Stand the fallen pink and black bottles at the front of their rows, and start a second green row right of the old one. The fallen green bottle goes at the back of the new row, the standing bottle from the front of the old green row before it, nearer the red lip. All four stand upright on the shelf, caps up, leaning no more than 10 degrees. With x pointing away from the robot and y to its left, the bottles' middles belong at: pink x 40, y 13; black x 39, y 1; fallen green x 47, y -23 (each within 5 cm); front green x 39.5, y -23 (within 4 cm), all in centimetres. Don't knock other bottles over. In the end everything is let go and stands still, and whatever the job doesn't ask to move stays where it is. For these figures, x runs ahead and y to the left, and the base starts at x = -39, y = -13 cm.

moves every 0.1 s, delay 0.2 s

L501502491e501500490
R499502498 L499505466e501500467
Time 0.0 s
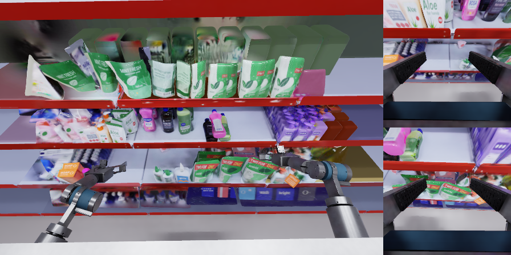C545 R591695392497570571600499505093e601643250 L398701380499565576600500502092e396645230 E500547

R500502498 L499506441e502496442
R500502499 L497504429e503490431
R499502499 L495500434e503486436
L495498456e501488458
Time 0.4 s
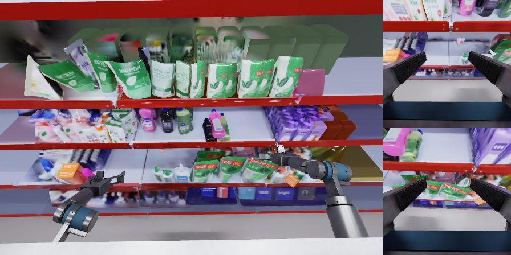C545 R591695392497570572600499505093e601643250 L399702363499565576600500502092e397644217 E500547

L496500482e499495484
L497501496
L498501500
L498500500
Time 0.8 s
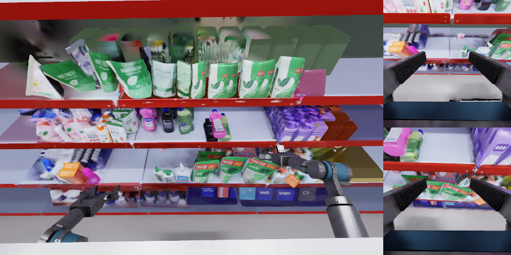C545 R591695392497570572600499505093e602643249 L399701348499565576600500502092e398641201 E500547

L498500499
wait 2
R508499497501501499500e504500495
R528497488504505498500e516501479
R547492475507508496500e530500460
R553485464510508495500e541495445
R543477456512505495500e548486436
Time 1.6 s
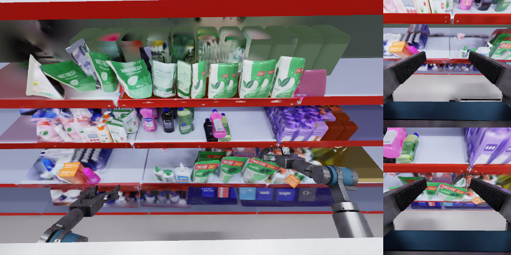C546 R602693387503565576600498498093e609642240 L399701348499565576600500502092e398641201 E500547

R523473452511500497500e549477435
R501471451510495499500e547469440
R484474454508492501500e541466449
R477482462505492503500e531469464
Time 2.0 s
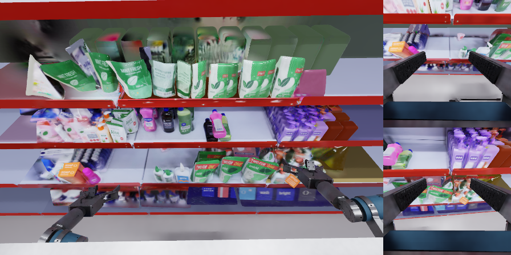C546 R612682371507552585600496494093e626637219 L399701348499565576600500502092e398641201 E500547

R483489476502495502500e519480480
R494497490e507492493
hold
hold
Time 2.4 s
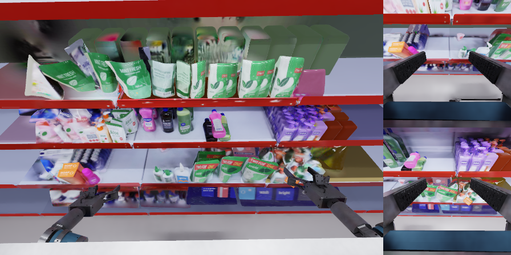C546 R605675357498546589600500503093e638626205 L399701348499565576600500502092e398641201 E500547

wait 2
B503504500
B506508500
B509512499
B511515499
B511516500
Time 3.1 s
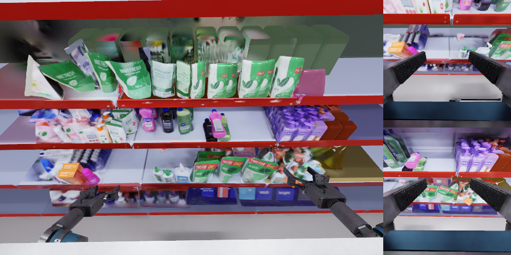C546 R604675358498546589600500503093e637626206 L398701349499565576600500502092e397641202 E500547

B512516500
B512516500
B512516500
B512516500
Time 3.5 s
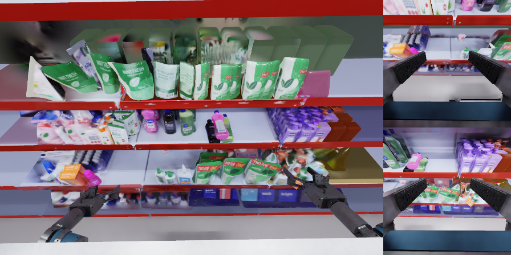C545 R605671361499546589600500502093e636622208 L399697354499565576600500501092e397637207 E500547

B511515500
B511515499
B511515499
B512516499
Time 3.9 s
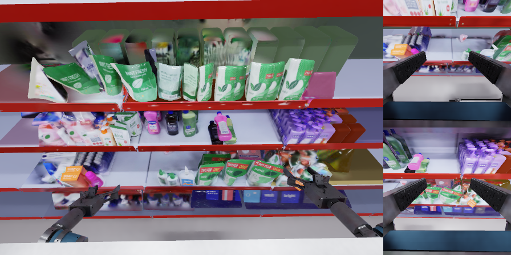C545 R606669359498546589600500502093e638621207 L400696352499565576600500501092e398635206 E500547

B512516500
B512516500
B512516500
B512516500
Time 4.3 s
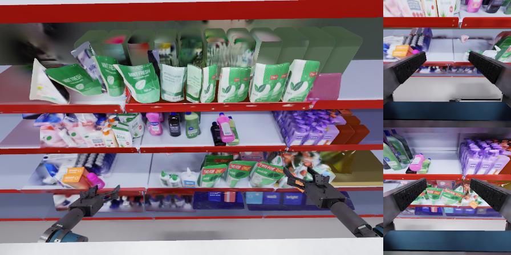C545 R604675363499546589600500501093e635626210 L398701358500565576600500500092e395640211 E500547

B512516499
B511516499
B511515500
B511515500
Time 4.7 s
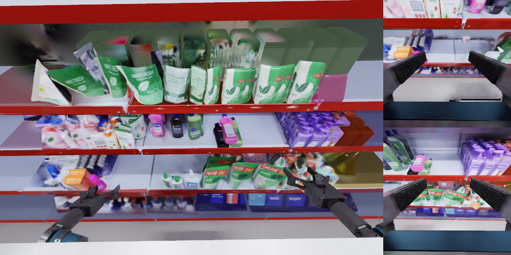C545 R608672360497546589600500503093e641623208 L401698350498565576600500502092e401638203 E500547

B512515500
B512516499
B512516499
B512516500
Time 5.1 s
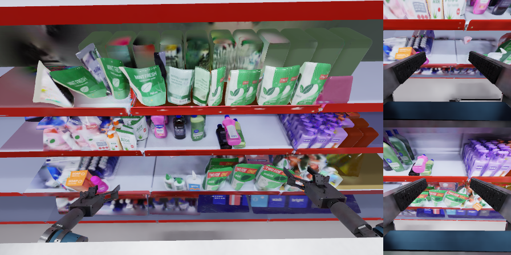C545 R610670362498546589600500503093e642621210 L403696353499565576600500502092e403636206 E500547

B512516500
B512516500
B511516500
B511516500
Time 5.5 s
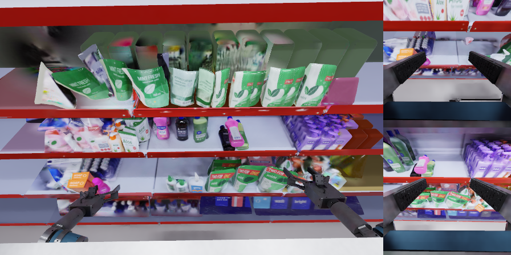C544 R609670361500546589600500501093e638621208 L402696357500565576600500500092e398636210 E500547

B511515499
B512515499
B512515499
B512516499
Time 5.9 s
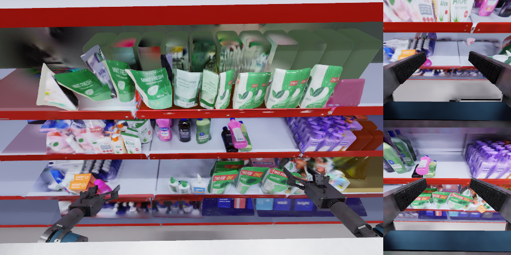C545 R608669359499546589600500502093e639620206 L402695352500565576600500501092e399635205 E500547

B512516500
B511516500
B511516500
B511516499
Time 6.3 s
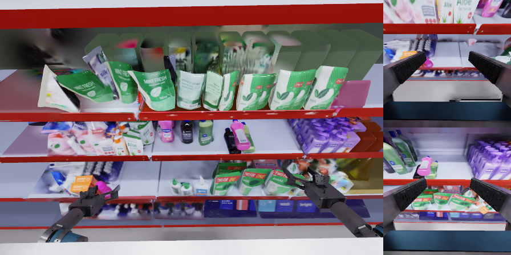C546 R605674358499546589600500502093e636625206 L398700352499565576600500501092e396640205 E500547

B512516499
B512516500
B512515500
B512515499
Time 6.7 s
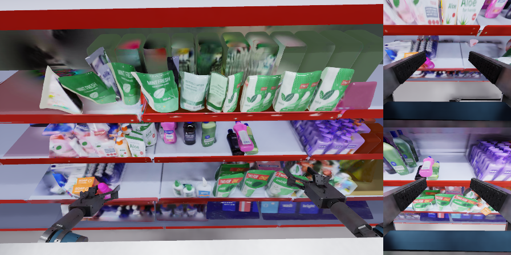C545 R609671358499546589600500501093e639622205 L403697353500565576600500500092e400636206 E500547

B512515499
B512516500
B512516500
B511516499
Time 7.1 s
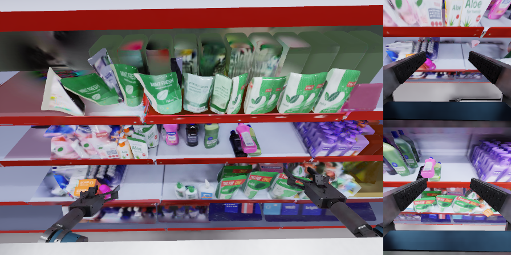C545 R606673359498546589600500502093e638624207 L400699352499565576600500501092e398638205 E500547

B511516499
B511516500
B512516500
B512516499
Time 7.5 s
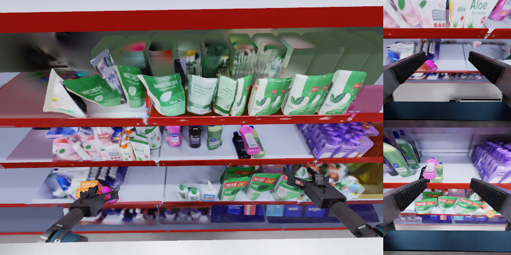C545 R608672355499546589600500502093e639624203 L401699348499565576600500501092e399638202 E500547

B512516500
B512515500
B512515499
B512515499
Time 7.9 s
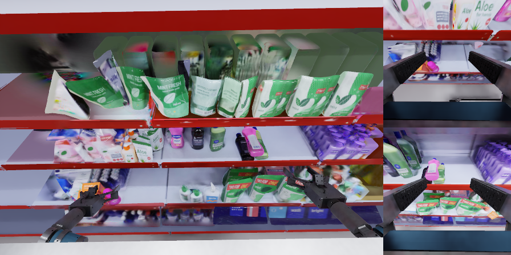C545 R608669360498546589600500502093e639620208 L401695353499565576600500501092e400635206 E500547

B511516500
B511516499
B511516499
B512516500
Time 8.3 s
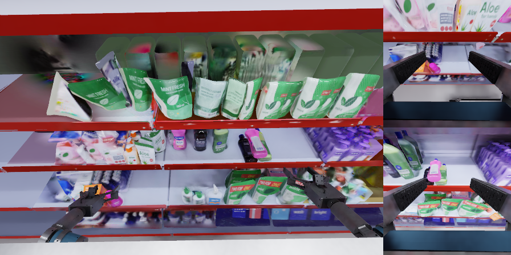C545 R606672364499546589600500502093e637623211 L400698357500565576600500501092e398638211 E500547

B512516500
B512516500
B512516499
B511515499
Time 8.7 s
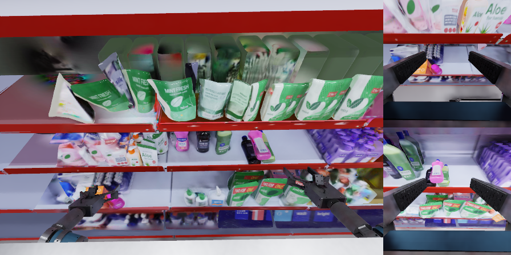C545 R608670361499546589600500502093e639621208 L402696354499565576600500501092e400635207 E500547

B511515500
B511515500
B512515499
B512516499
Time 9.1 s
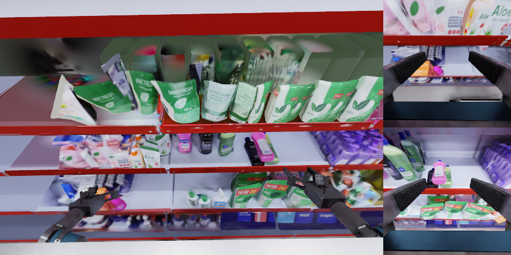C545 R609668361498546589600500503093e642619209 L403694353499565576600500502092e402634206 E500547

B512516499
B512516500
B512516500
B512516499
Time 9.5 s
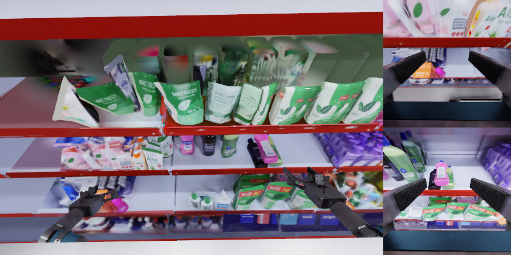C545 R606670362499546589600500502093e637621210 L399696356499565576600500501092e397636209 E500547

B511516499
B511516500
B511515500
B512515499
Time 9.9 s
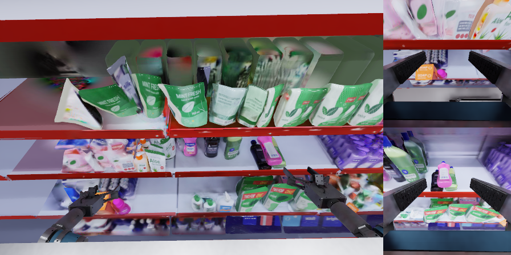C545 R602673359499546589600500501093e632624207 L396699355500565576600500500092e392639208 E500547

B512515499
B512516500
B512516500
B511516500
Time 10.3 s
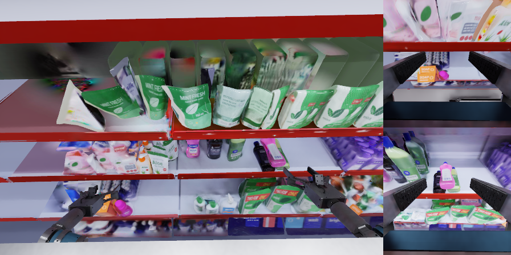C545 R606671360499546589600500501093e637622207 L400697354500565576600500500092e397637207 E500547

B511516499
B511516499
B512516500
B512516500
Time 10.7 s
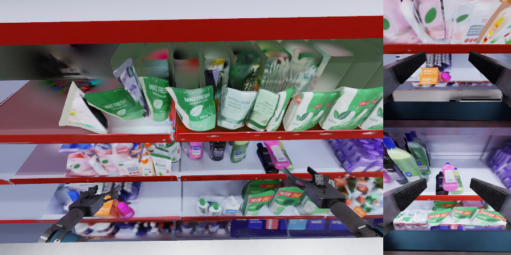C545 R608672360499546589600500501093e638623207 L401698355500565576600500500092e398638208 E500547

B512515499
B509511499
B506507500
hold
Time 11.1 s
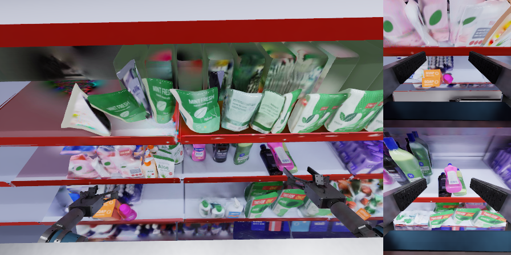C545 R605669365499546589600500502093e637620212 L399695359499565576600500501092e397635211 E500547

hold
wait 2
R500503503e501501504
R500511512498499500500e500506513
R501519523497499501500e498511525
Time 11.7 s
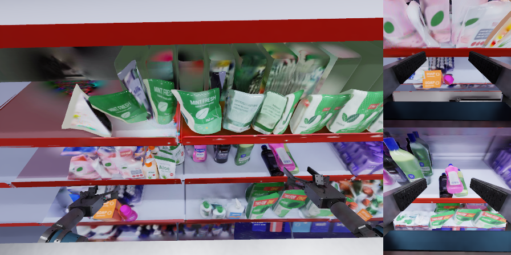C545 R608674357499547588600500501093e638625207 L402699352500565576600500500092e398638206 E500547

R501525533497499502500e497514535
R500527542496498501500e497515545
R500524550496497501500e497513553
R501518555496497501500e496509558
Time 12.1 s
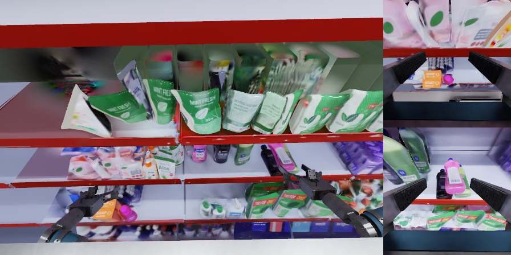C545 R610685371497552585600500503093e637629220 L402699353500565576600500500092e398638206 E500547

R503511557497498501500e496504559
R504503557498498500500e497499557
R507497553499498500500e497495552
R509492546e498493543
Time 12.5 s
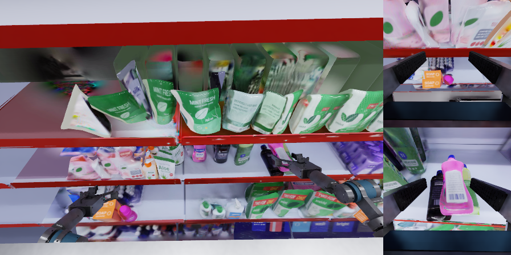C545 R611691394494557582600500507093e636631243 L402699352500565576600500500092e398638205 E500547

R508491535500499500500e498493533
R504492521e498495520
R501497508e500498507
hold
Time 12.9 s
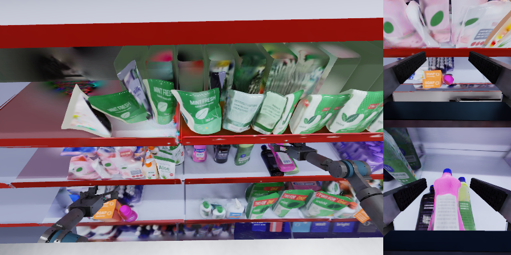C545 R615688409493556582600499509093e635629257 L402699352500565576600500500092e398638205 E500547

hold
hold
hold
R498508503e496501503
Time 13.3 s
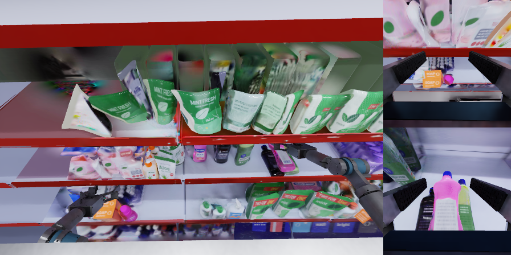C545 R615688409493557582600499509093e635629259 L402699352500565576600500500092e398638205 E500547

R495525509e489503511
R496536512e485503516
R498527510500501500500e488501514
R499510505e495500507
hold
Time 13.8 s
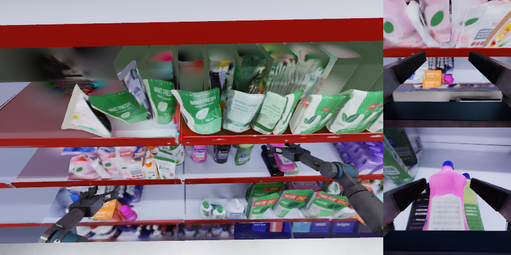C545 R614701413493557582600499509093e631630263 L402699352500565576600500500092e398638205 E500547

hold
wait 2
R500500500500500500495
R500500500500500500495
R500500500500500500494
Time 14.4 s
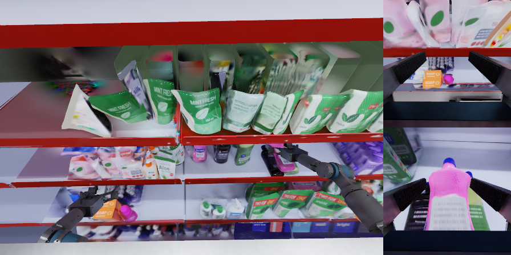C545 R613701414493557582600499509093e630630264 L402699352500565576600500500092e398638205 E500547

R500500500500500500494
R500500500500500500494
R500500500500500500494
R500501500500500500494
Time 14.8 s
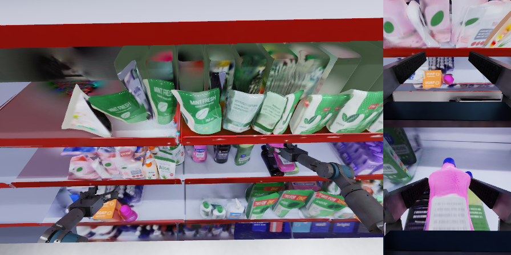C545 R613701414493557582600499509083e630630264 L402699352500565576600500500092e398638205 E500547

R500500500500500500494
R500500500500500500495
R500500500500500500495
R500494499501500501507
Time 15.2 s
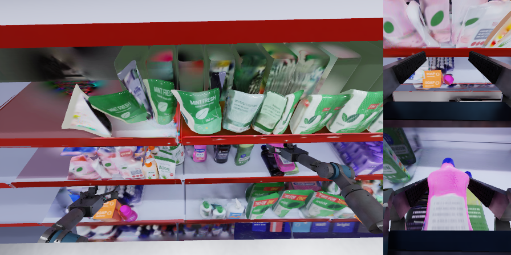C545 R613701414494557582600499509081e630630264 L402699352500565576600500500092e398638205 E500547

R500488499503500501500
R501486499503501500500
R502486499503501500500
R501486499503500500500
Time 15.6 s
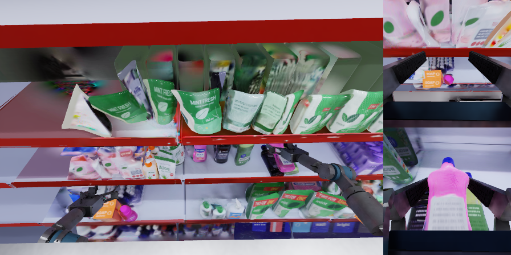C545 R613698413493556583600500509080e631630262 L402699352500565576600500500092e398638205 E500547

R501486499503500500500
R501485500503501500500
R501487500503501500500
R502487497504500500500
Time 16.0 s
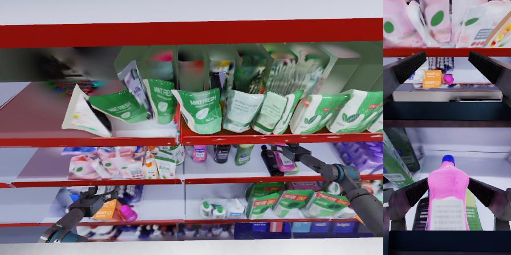C545 R613692412494552585600500508080e632631259 L402699352500565576600500500092e398638205 E500547

R502487494505501500500
R503488493505501500500
R502488493505501500500
R501493496503501501500
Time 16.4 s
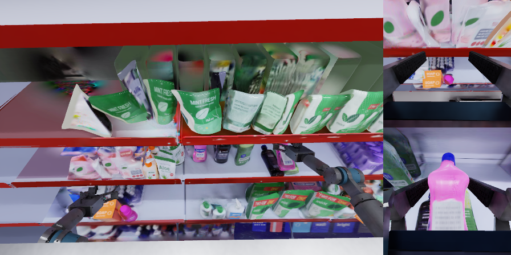C545 R614686410494546589600499507080e632632254 L402699352500565576600500500092e398638205 E500547

R502493497503500500500
R502488495505501500500
R502487493505501500500
R502488493505501500500
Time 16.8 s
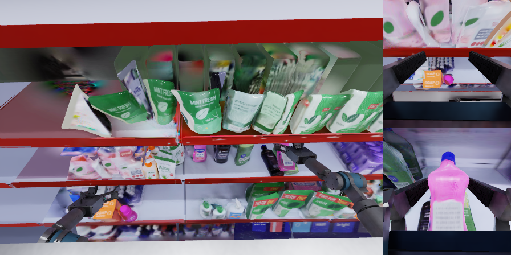C545 R615682408496540592600499505080e632633250 L402699352500565576600500500092e398638205 E500547

R502493496503501500500
R501493495503500500500
R501491492504501500500
R502491490504501500500
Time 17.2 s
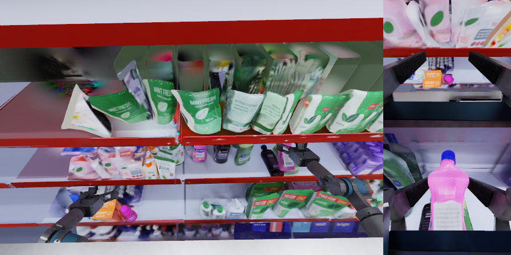C545 R615679406496535593600499505080e632634245 L402699352500565576600500500092e398638205 E500547

R501491489504501500500
R502491489504501501500
R501491490504501501500
R502491490504501500500
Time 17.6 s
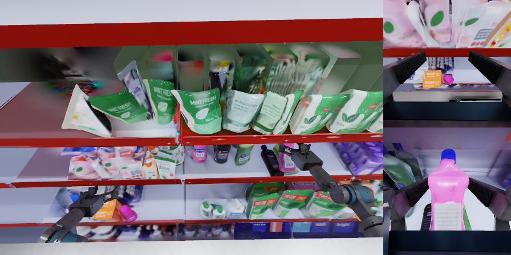C545 R615674401497529596600499503080e631634238 L402699352500565576600500500092e398638205 E500547

R502491490504501500500
R501492489
R501493488502501500500
R501494488
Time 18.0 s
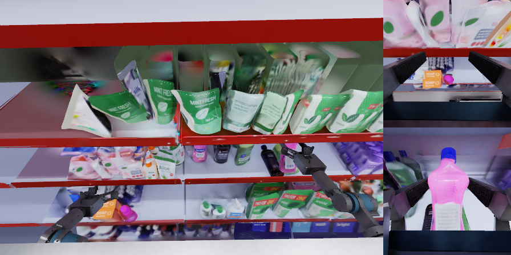C545 R616671397498524597600499502080e630635232 L402699352500565576600500500092e398638205 E500547

R500494488
R501494489502500500500
R501494490
R500495490
